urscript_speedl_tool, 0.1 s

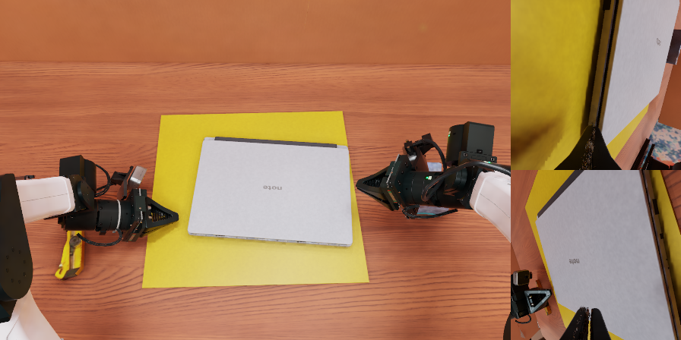R 196 649 311, -70 62 35, 54 78 -31, 0. L -170 720 277, 85 51 17, 49 -86 13, 0. Camera 753, -1 88 47, 100 1 0

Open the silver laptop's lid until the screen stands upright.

speedl(in_tool([-0.049, 0.076, 0.010, -0.18, -0.12, -0.11]), a=5) # right
rq_move(255) # right
speedl(in_tool([0.012, -0.020, -0.017, 0.10, 0.03, 0.05]), a=5) # left
rq_move(255) # left
